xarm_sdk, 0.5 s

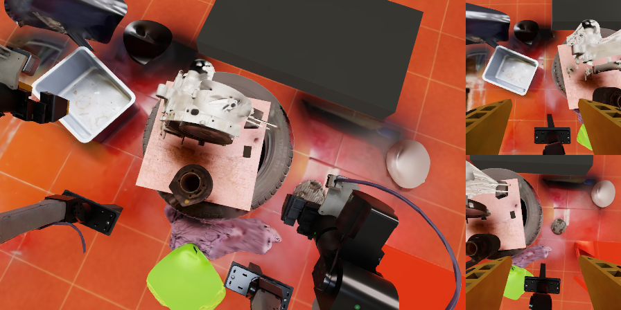R 272 -310 300, 43 4 -90, 7 -100 -1, 93. L 277 359 320, 50 0 -87, 1 -100 0, 93. Camera 212 -136 834, 19 7 -98, 37 -93 0
right.set_servo_cartesian([271.6, -310.3, 300.2, -179.4, -25.3, 3.9])
right.set_gripper_position(850)
left.set_servo_cartesian([276.7, 359.2, 320.2, 179.7, -29.9, 0.6])
left.set_gripper_position(850)

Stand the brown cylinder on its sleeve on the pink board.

right.set_servo_cartesian([253.2, -168.5, 248.5, -179.3, -20.4, 2.5])
